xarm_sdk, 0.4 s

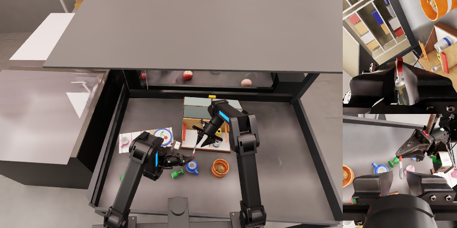R 366 -108 289, -36 49 -79, 25 87 42, 26. L 317 -64 235, 20 -96 -21, 45 28 -85, 8. Camera -84 30 1219, 57 0 -82, -3 -100 -2
right.set_servo_cartesian([365.6, -107.7, 288.9, 152.0, -26.3, 176.9])
right.set_gripper_position(261)
left.set_servo_cartesian([316.8, -64.1, 235.4, -103.8, 29.2, -175.0])
left.set_gripper_position(79)

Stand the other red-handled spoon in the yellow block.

right.set_servo_cartesian([360.9, -97.9, 275.8, 152.1, -26.3, 177.7])
right.set_gripper_position(273)
left.set_servo_cartesian([317.1, -64.3, 236.1, -103.7, 29.3, -175.0])
left.set_gripper_position(0)
